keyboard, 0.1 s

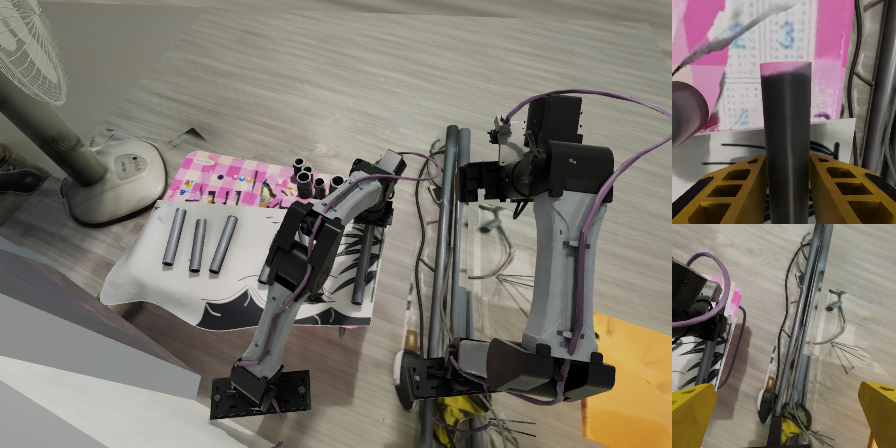R 270 584 394, -2 87 50, 100 -1 4, 94. L 72 882 489, 3 98 17, 98 0 -19, 27. Camera 904, -2 88 48, 100 2 0

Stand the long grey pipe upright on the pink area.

L> r8 w6 i3 x27
